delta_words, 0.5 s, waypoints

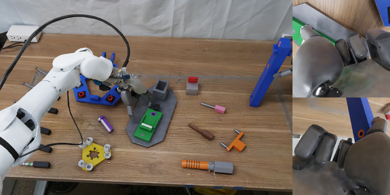R 453 653 632, -49 86 13, -25 0 -97, 65, tips -37 -130 237, -36 -209 239, -7 -141 131, 15 -145 126, 32 -144 124. L -23 815 569, 0 95 -31, 59 25 77, 88, tips -58 113 238, -59 213 238, -18 134 146, 1 139 144, 16 150 121. Camera 853, 0 79 61, 100 -1 0

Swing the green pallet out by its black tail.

R right 0 tipaway 0 open 1t500499500 L right 14 near 8 tipaway 0 open 2t500501500i500499500
